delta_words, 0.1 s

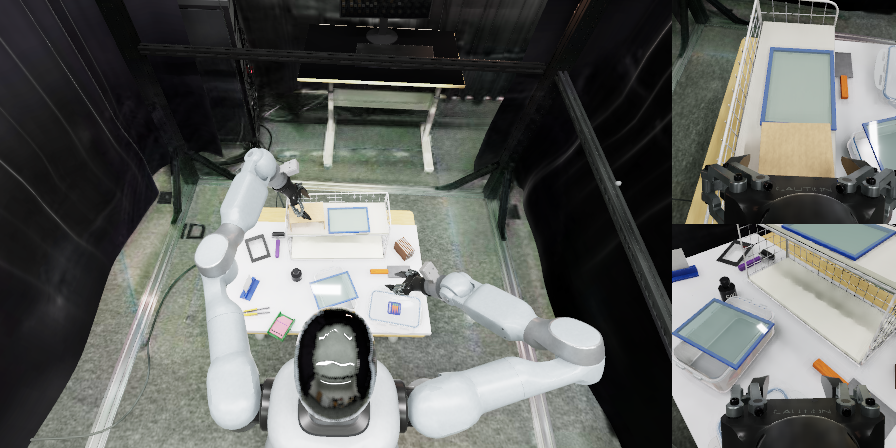R 218 1247 611, -53 72 45, 65 1 76, 59. L -80 1131 845, 50 87 5, 10 0 -100, 100. Camera 1406, 1 82 57, 100 -1 0

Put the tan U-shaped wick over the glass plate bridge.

R right 0 L right 7 down 10 near 1 tipaway 0 open 1
